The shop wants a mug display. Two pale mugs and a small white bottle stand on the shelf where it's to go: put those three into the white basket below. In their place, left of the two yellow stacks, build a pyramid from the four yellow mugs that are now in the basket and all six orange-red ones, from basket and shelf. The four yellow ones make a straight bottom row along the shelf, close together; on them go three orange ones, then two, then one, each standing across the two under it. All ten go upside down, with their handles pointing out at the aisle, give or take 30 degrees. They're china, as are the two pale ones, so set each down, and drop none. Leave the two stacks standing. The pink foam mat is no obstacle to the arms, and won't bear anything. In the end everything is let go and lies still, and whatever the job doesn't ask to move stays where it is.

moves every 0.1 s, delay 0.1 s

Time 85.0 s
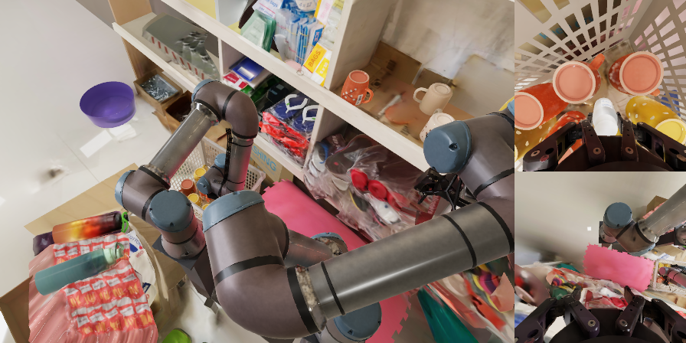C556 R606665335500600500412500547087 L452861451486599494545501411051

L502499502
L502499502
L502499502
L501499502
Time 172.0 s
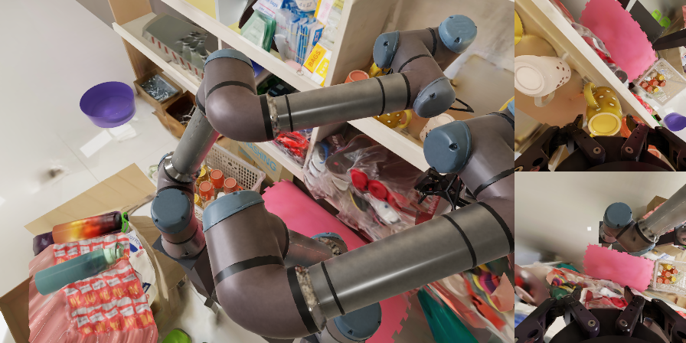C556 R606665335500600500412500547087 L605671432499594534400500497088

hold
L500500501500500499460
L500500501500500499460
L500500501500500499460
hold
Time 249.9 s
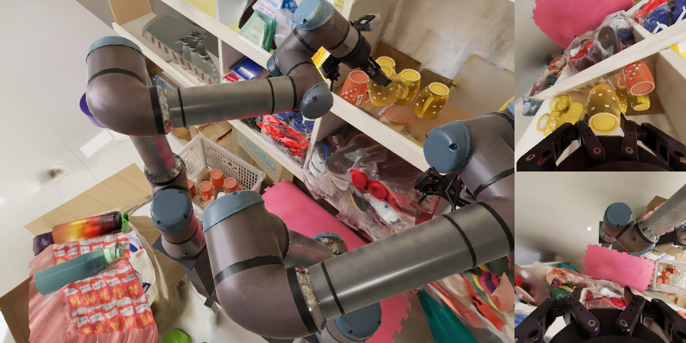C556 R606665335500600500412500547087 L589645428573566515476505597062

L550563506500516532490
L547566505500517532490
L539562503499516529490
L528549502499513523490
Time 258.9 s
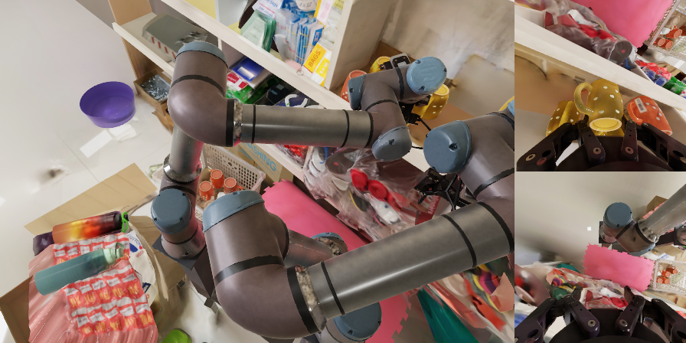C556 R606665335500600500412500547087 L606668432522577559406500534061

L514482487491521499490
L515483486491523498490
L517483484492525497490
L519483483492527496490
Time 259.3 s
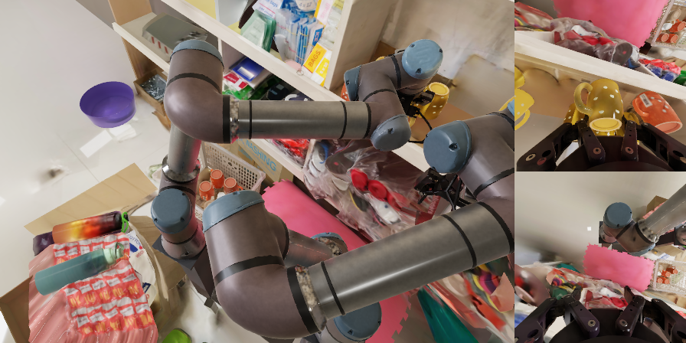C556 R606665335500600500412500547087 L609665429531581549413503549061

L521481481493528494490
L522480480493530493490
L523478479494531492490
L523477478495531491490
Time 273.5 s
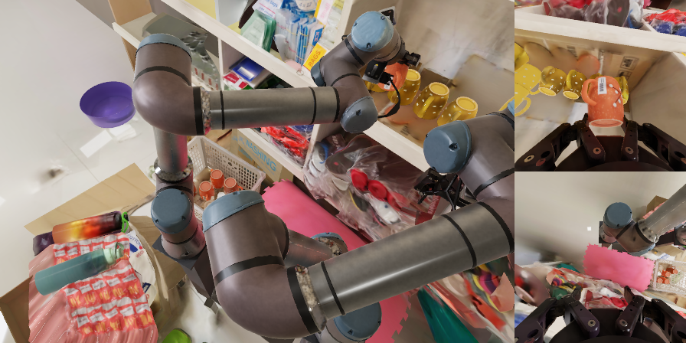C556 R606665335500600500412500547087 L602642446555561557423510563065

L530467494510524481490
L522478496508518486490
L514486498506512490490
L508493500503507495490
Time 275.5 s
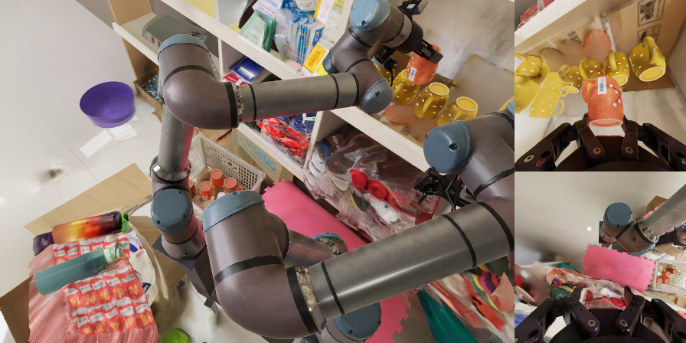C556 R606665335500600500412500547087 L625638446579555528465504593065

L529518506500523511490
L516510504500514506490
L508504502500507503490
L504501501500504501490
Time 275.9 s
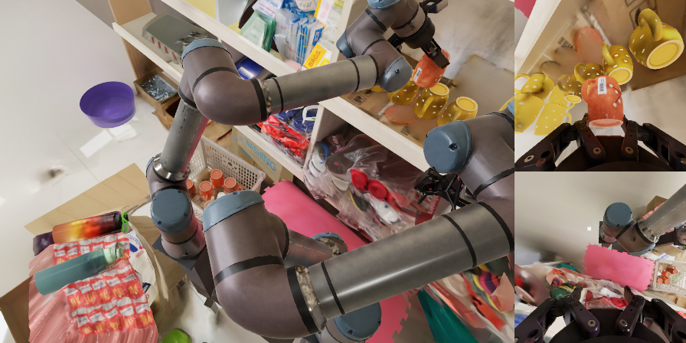C556 R606665335500600500412500547087 L634643448576564511485500599065

L502500500
hold
hold
hold
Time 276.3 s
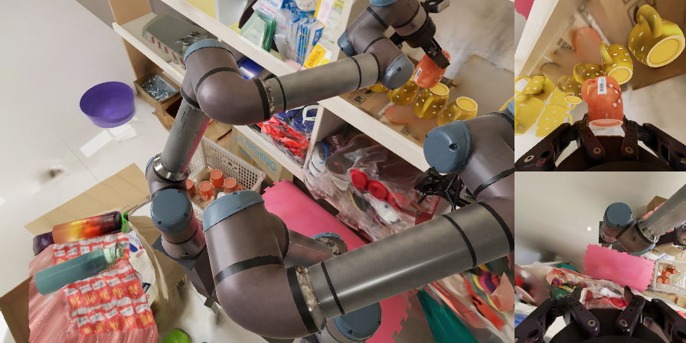C556 R606665335500600500412500547087 L635644448576565509488500599065

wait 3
L500501500
hold
L500502500
L500503500
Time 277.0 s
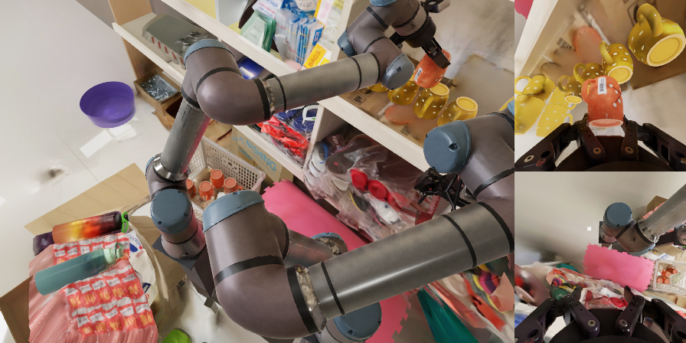C556 R606665335500600500412500547087 L635644448576564509489500599065

L500502500
L500502499
hold
L500502499
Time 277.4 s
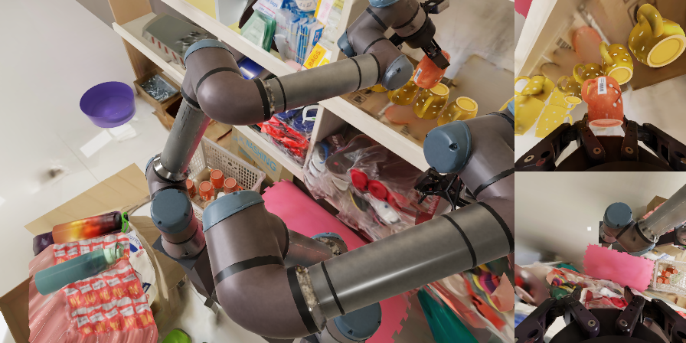C556 R606665335500600500412500547087 L635644448576564509489500599065

hold
L500501500
L500502500
L500500500
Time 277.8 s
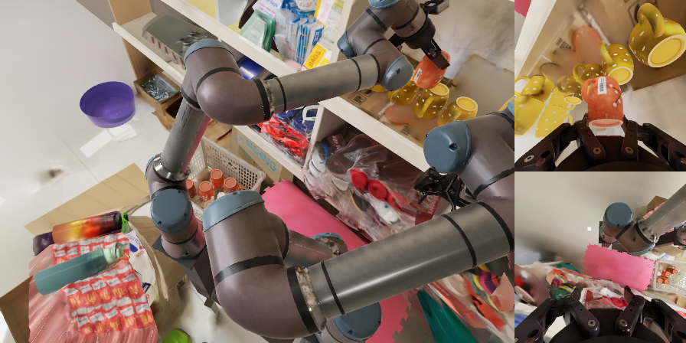C556 R606665335500600500412500547087 L635645448576564509489500599065

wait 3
L500500500500500500524
L500500500500500500524
L500500500500500500524
L500500500500500500524
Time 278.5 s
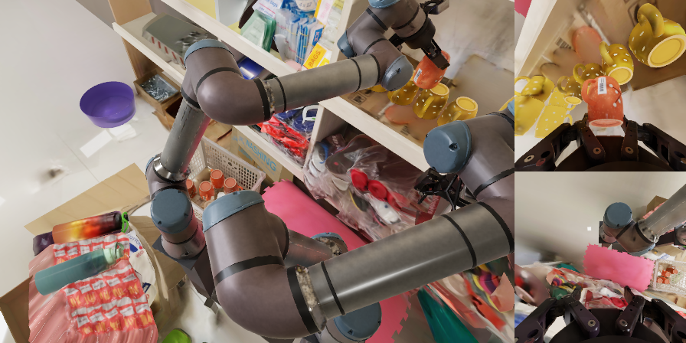C556 R606665335500600500412500547087 L635645448576564509489500599065

L498494498504501498522
L495489497507502496500
L494486495513504493500
L493484492517505490500
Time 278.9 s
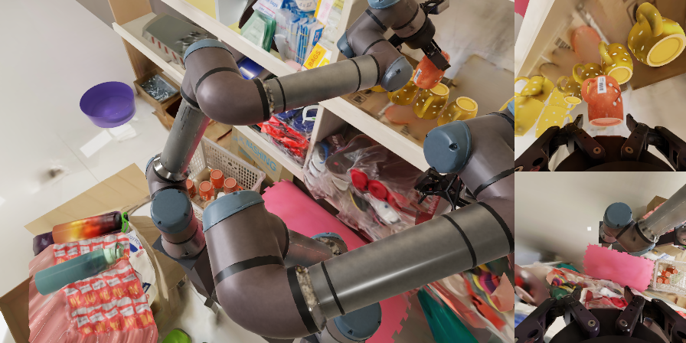C556 R606665335500600500412500547087 L634644448577563510489498599088

L492484490521506487500
L492485489523507485500
L491485488522507484500
L490485487521508484500
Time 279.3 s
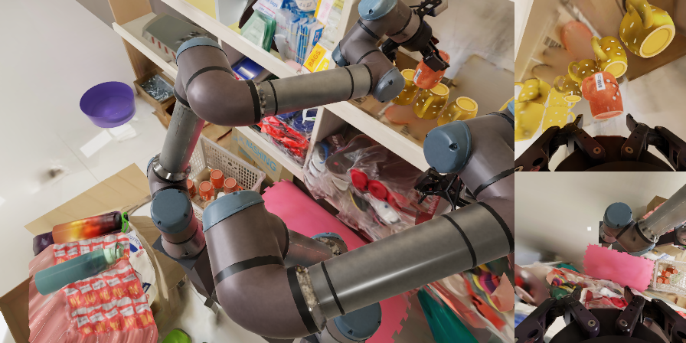C556 R606665335500600500412500547087 L633641447582555515493485599088

L492488490516506488500
L494491492511505492500
L496495495506503495500
L497497497503501498500
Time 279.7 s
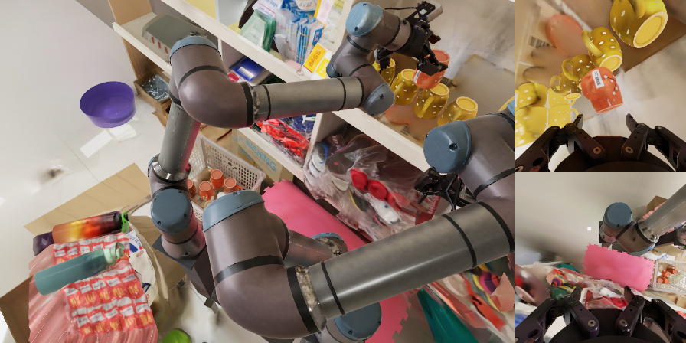C556 R606665335500600500412500547087 L631637444589542517496469595088

L498498498
L499499499
hold
hold
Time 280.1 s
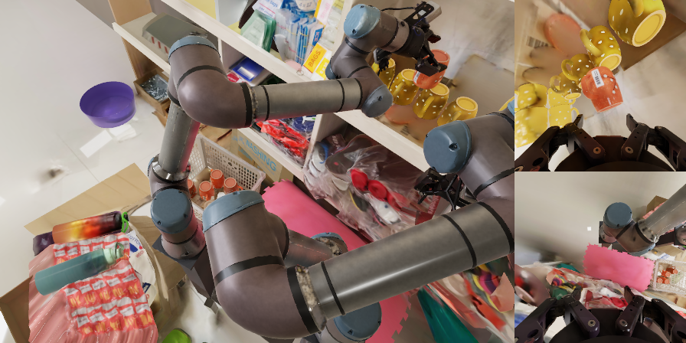C556 R606665335500600500412500547087 L631637443590541518496468594088

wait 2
L497502500
L489507499500501501500
L476516497500501503500
L461527494500502505500
L443539491499502507500
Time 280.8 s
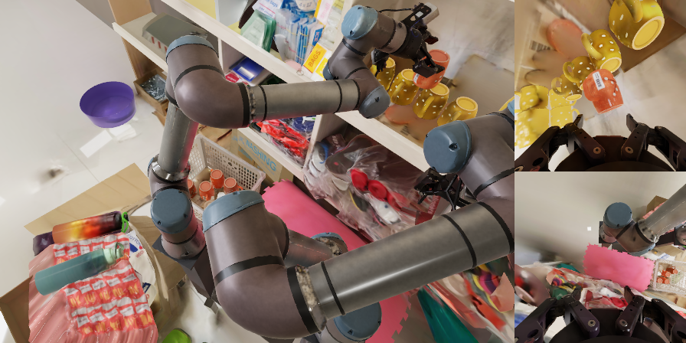C556 R606665335500600500412500547087 L628638443589541517497467594088

L426551487499503509500
L410562483499504511500
L395572478498504512500
L416558482498503510500
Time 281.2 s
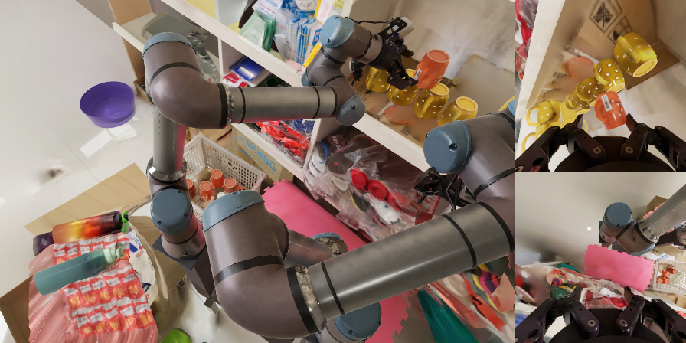C556 R606665335500600500412500547087 L615647440587547515500468595088

L407565478498503510500
L398573473498504511500
L418559477498503508500
L405568472498504509500
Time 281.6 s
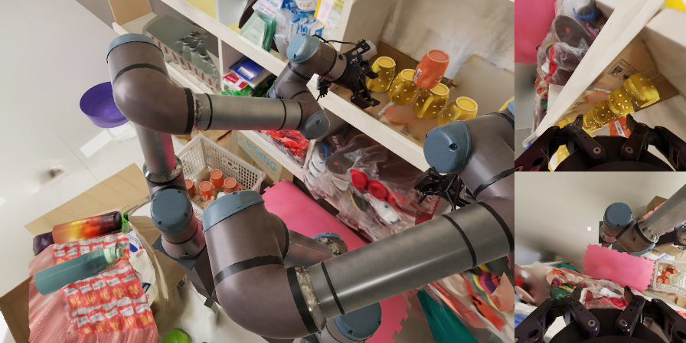C556 R606665335500600500412500547087 L589665434582556512507470595088

L396576467497504510500
L416561473498503508500
L406569468497503509500
L402573464497503509500
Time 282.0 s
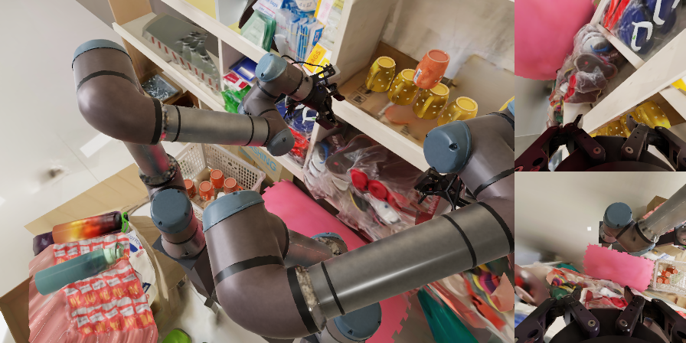C556 R606665335500600500412500547087 L567682427578562508512473595088

L422558471497503507500
L418562468497503507500
L419562468497503507500
L420561467497503506500
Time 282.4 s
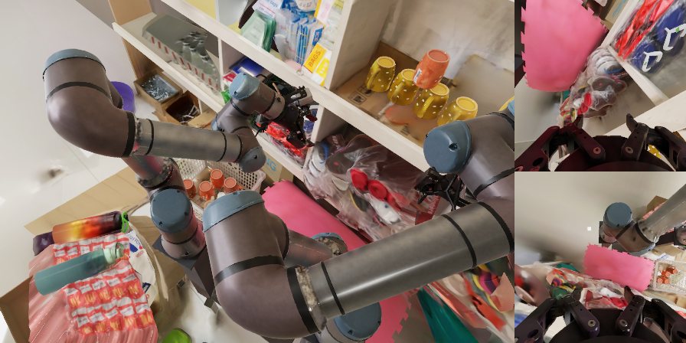C556 R606665335500600500412500547087 L546697419574567505516476596088

L428555470497502506500
L445543476498502504500
L464528484499501503500
L479517491
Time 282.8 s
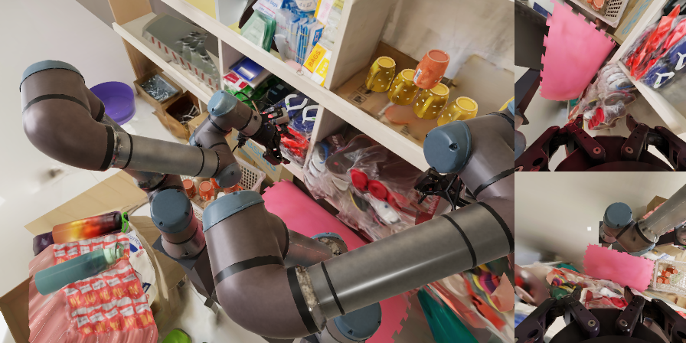C556 R606665335500600500412500547087 L530709412571570502519479596088

L489509495
L495504498
L498502499
hold
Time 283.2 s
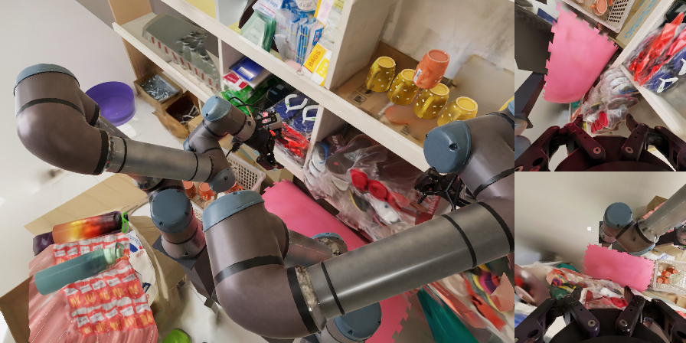C556 R606665335500600500412500547087 L525713410570571501519479596088

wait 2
L500501502499499500500
L501505509498497501500
L501512520497493503500
L502520534495487505500
L501530549493482507500
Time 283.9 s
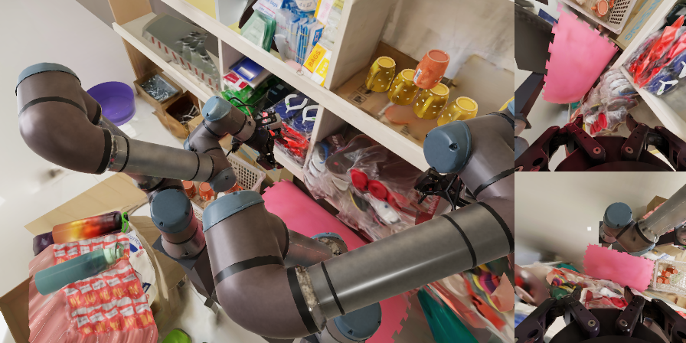C556 R606665335500600500412500547087 L525715411569572502517481597088

L498541563491476509500
L493554576489471510500
L486567587488467512500
L476580596486463512500
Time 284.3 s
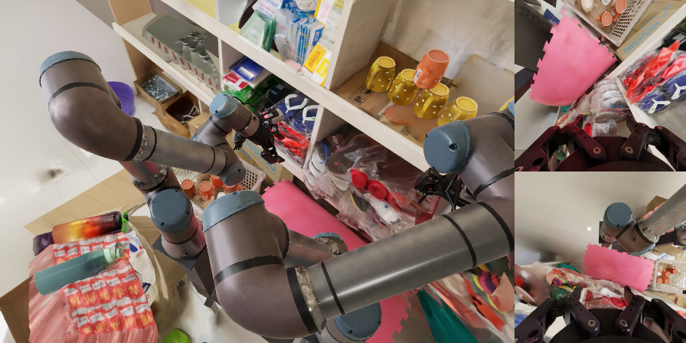C556 R606665335500600500412500547087 L524724425563577509501488599088

L478565576489471510500
L468576579488468510500
L456588581488465510500
L463572564490472508500
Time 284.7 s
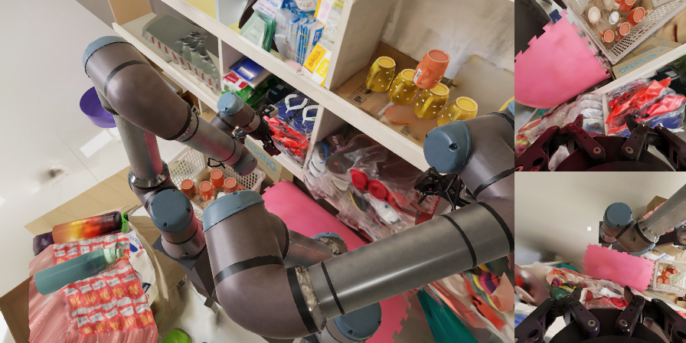C556 R606665335500600500412500547087 L519741445552584516474497597088

L449587568489468509500
L435601568488464510500
L445583553490471508500
L430598553489467509500
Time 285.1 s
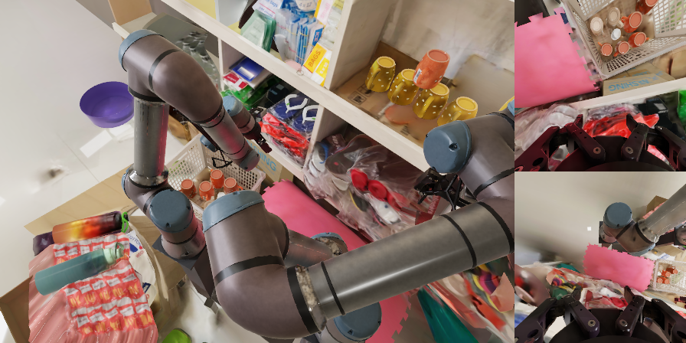C556 R606665335500600500412500547087 L507762462540589521449503586088

L416610547488464509500
L430590535490471508500
L417603530489467508500
L407611520489465509500
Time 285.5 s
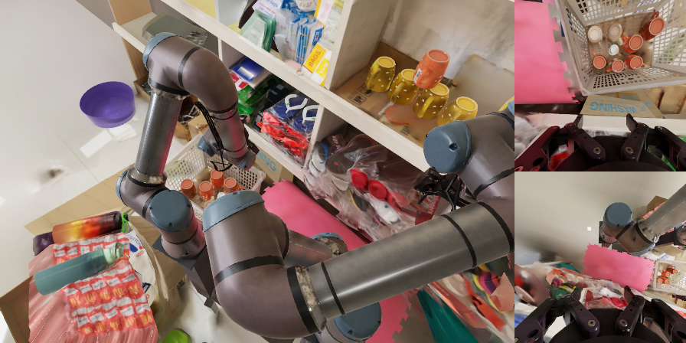C556 R606665335500600500412500547087 L489785473528594521427506569088

L424590513491472507500
L414598505490470507500
L409602495490469507500
L427581493492476506500
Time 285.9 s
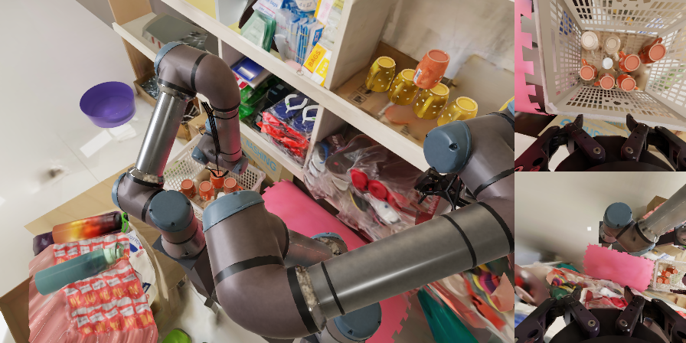C556 R606665335500600500412500547087 L469809477516597519412506547088

L423585485492475506500
L423584477492475506500
L422584471492475506500
L427579467493476505500
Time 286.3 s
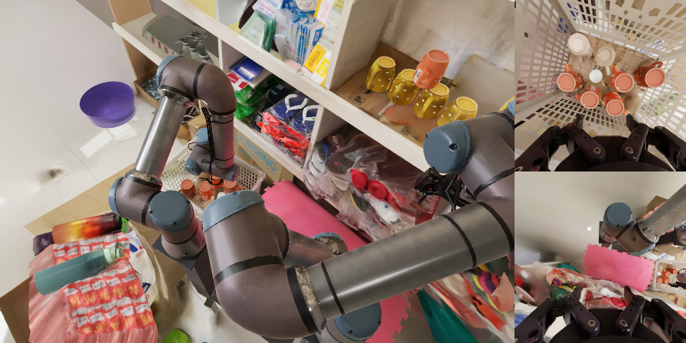C556 R606665335500600500412500547087 L450830474508599514404504527088

L439566469494480505500
L455549474495485503500
L471532483497490502500
L483519490498494501500
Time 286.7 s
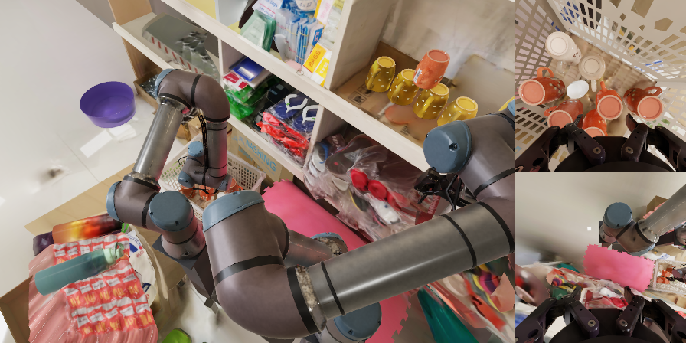C556 R606665335500600500412500547087 L435846466502600510400501510088

L491510495499497501500
L495505498
L498503499
L499502499
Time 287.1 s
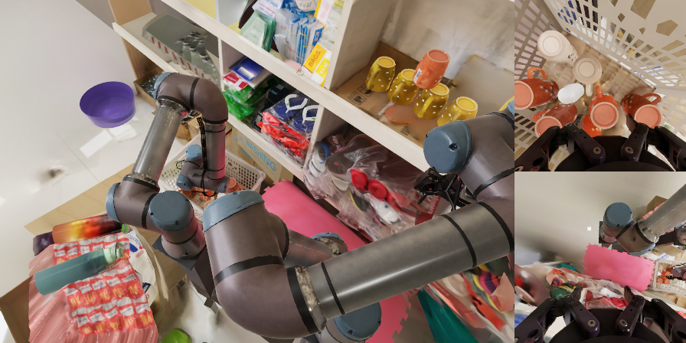C556 R606665335500600500412500547087 L432849464501600509400500506088

hold
hold
hold
hold
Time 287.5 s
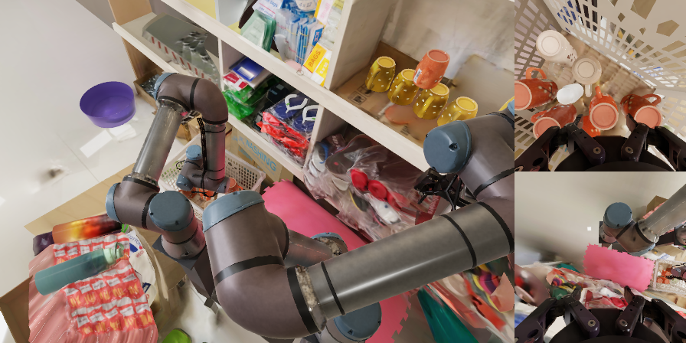C556 R606665335500600500412500547087 L432850464500600508400500506088

hold
L500507501
L501521502
L501528502
L500525502
L500517501
L500510500
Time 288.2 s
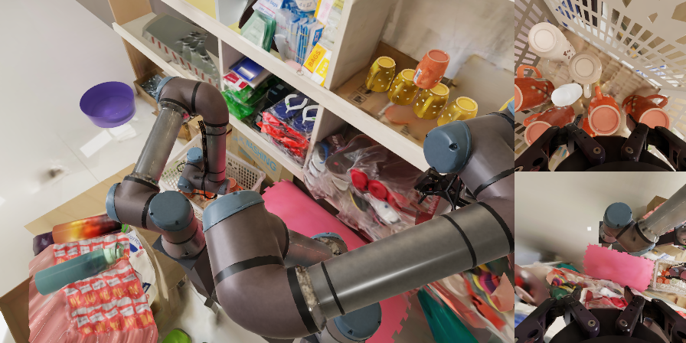C556 R606665335500600500412500547087 L432855464500600509400500506088

L500505500
L500502500
hold
hold
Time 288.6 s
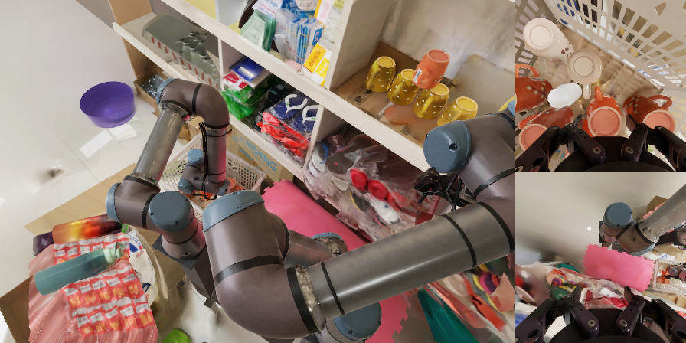C556 R606665335500600500412500547087 L432857465500600509400500506088

hold
hold
L500500500500500500460
L500500500500500500460
L500500500500500500460
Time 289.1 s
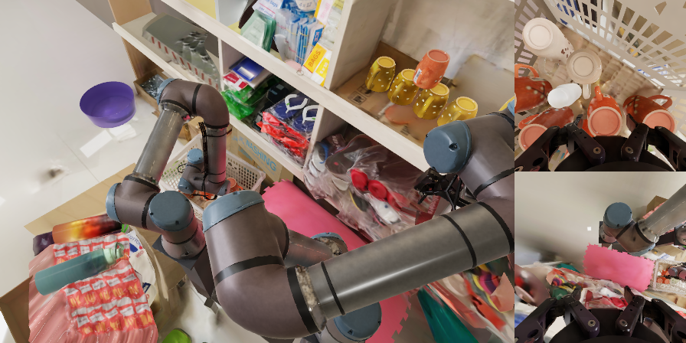C556 R606665335500600500412500547087 L432857465500600509400500506088

hold
L500500500500500500460
L500500500500500500460
L500500500500500500460
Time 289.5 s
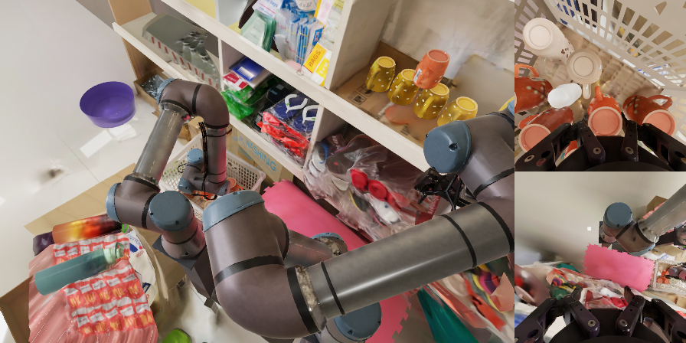C556 R606665335500600500412500547087 L432857465500600509400500506064

L500500500500500500460
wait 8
L501488500499500501490
L501477500498500503490
L504462500496500506490
L507450501495501508490
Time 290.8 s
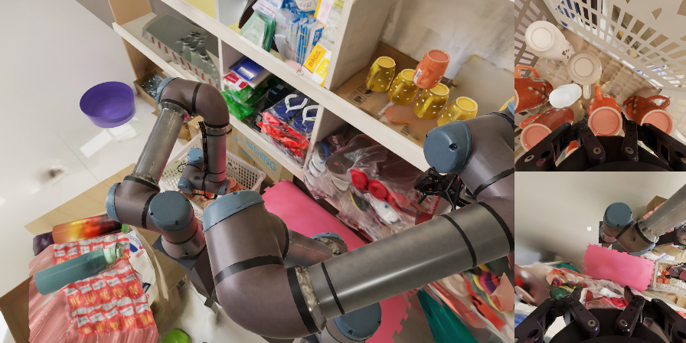C556 R606665335500600500412500547087 L432855464499600508400499506064

L511441500493501510490
L515434498492502511490
L525427496491502511490
L533421493490502509490
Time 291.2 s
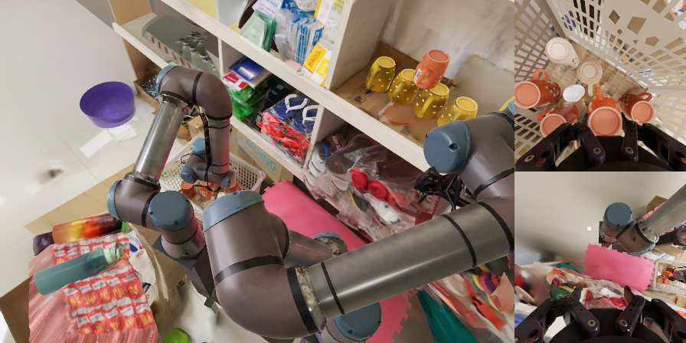C556 R606665335500600500412500547087 L435842464492600502401492507064

L543418491491502507490
L535437492493502504490
L540437491494502502490
L544437490494501501490
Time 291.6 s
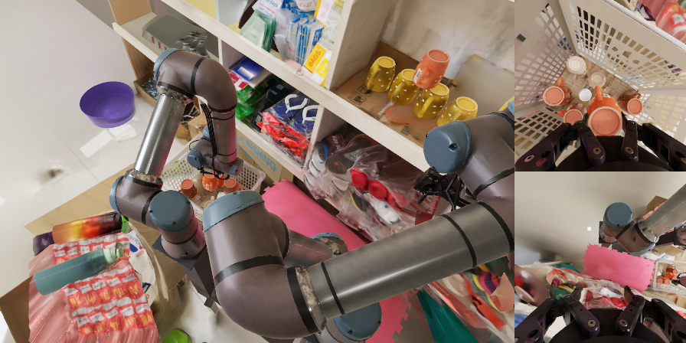C556 R606665335500600500412500547087 L443824463486599495401486510064

L551431489494501499490
L555425487495502499490
L543441490497501499490
L544439489497502500490
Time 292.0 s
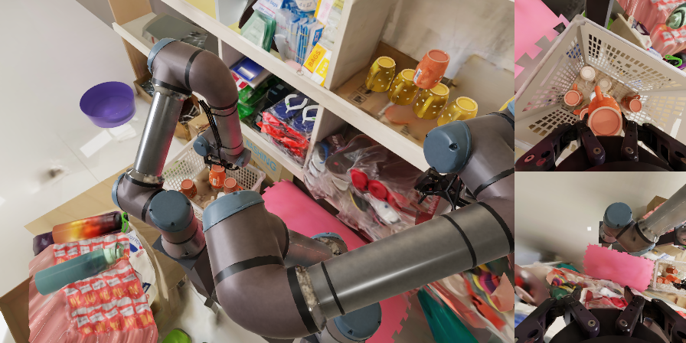C556 R606665335500600500412500547087 L455809461486598490402487512064

L545437488
L549430487499503501490
L553424486499503501490
L541440489
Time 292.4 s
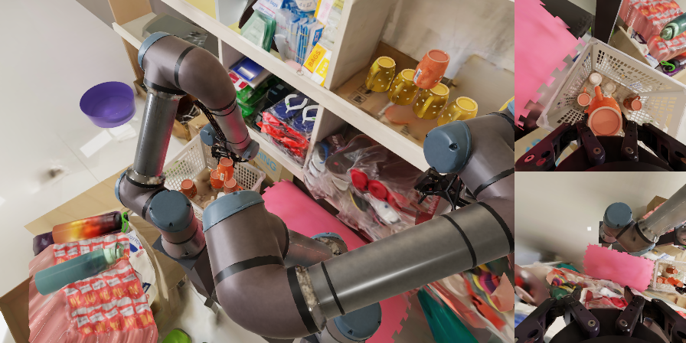C556 R606665335500600500412500547087 L465794458485598488402487514064

L542438488500503501490
L543435487501503501490
L548428485501503501490
L539442488
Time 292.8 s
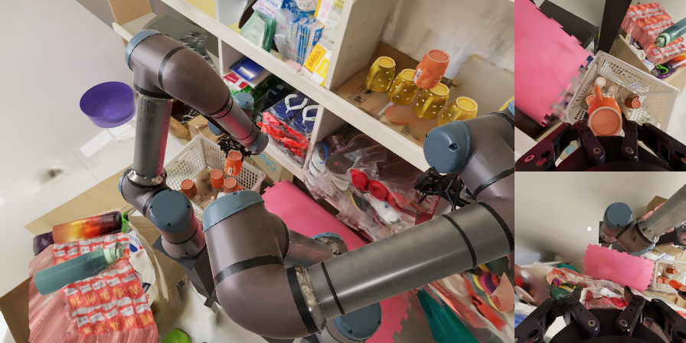C556 R606665335500600500412500547087 L476778455484598488402486516064

L540439486501503500490
L542436484501503500490
L546429482502503499490
L550423479502503499490
